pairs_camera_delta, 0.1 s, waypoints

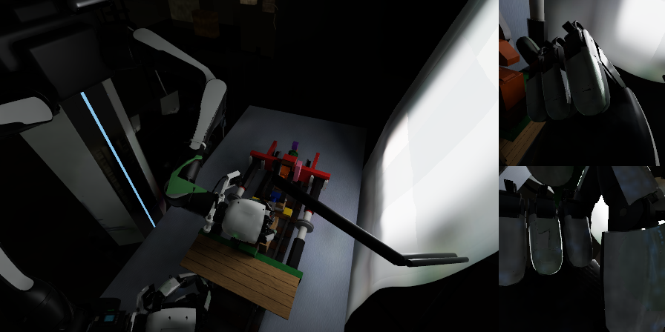R -121 263 539, 41 -67 62, -89 -45 11, 0, tips 39 81 64, 39 57 67, 23 74 8, 39 72 -5, 53 72 -17. L 28 164 626, 27 68 68, 86 15 -49, 57, tips 27 -113 75, 30 -31 78, 20 -74 9, 32 -73 -5, 47 -73 -20. Camera 679, 0 -68 -73

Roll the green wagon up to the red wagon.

R: position x=-2 y=+4 z=-4 rotation rx=-0.4 ry=+0.0 rz=-0.2 thumb thumb_x=+0 thumb_y=+0 thumb_z=+0 index index_x=+0 index_y=+0 index_z=+0 middle middle_x=+0 middle_y=+0 middle_z=+0 ring ring_x=+0 ring_y=+0 ring_z=+0 little little_x=+0 little_y=+0 little_z=+0 | L: position x=+3 y=-2 z=+4 rotation rx=+0.9 ry=-1.0 rz=-0.9 grip=+6 thumb thumb_x=+0 thumb_y=+0 thumb_z=+0 index index_x=+0 index_y=+0 index_z=+0 little little_x=+0 little_y=+0 little_z=+0
